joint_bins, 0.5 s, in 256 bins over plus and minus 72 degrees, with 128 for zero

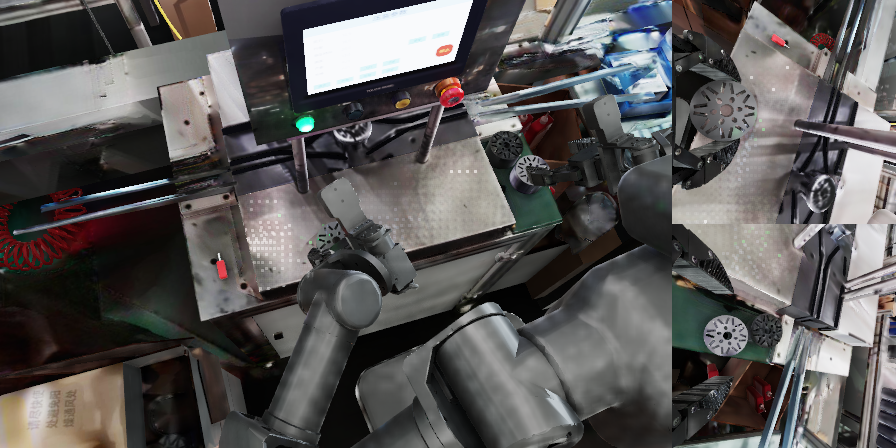R joints 13 -62 18 -138 -84 33 -53, 350 -220 459, 60 9 -79, 13 -99 -1, 105. L joints 13 58 -10 -141 105 30 78, 341 262 499, 52 12 -85, 22 -98 0, 75. Camera 28 394 1423, 35 -15 -93, -40 -92 0

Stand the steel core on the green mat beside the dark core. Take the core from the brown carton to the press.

128 128 128 128 128 128 128 255 102 118 104 137 126 141 127 145
